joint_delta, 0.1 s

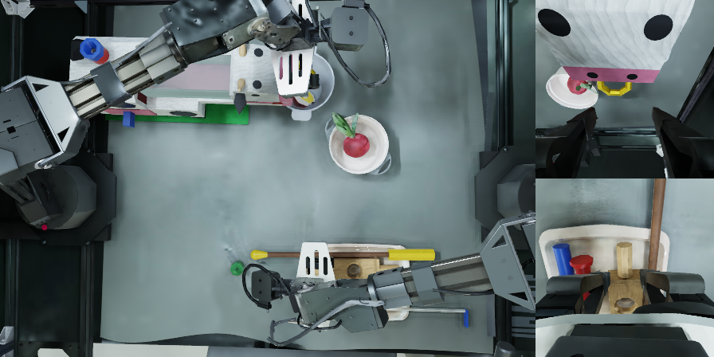R joints 19 28 -3 2 72 19, -151 -65 45, 1 -13 -99, 100 0 1, 30. L joints 28 25 -23 -12 67 30, 225 -37 186, -1 -40 -92, 100 0 -1, 61. Camera 9 3 859, 3 5 -100, 0 -100 -5

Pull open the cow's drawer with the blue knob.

R519480445504551527501 L492476450511576509494
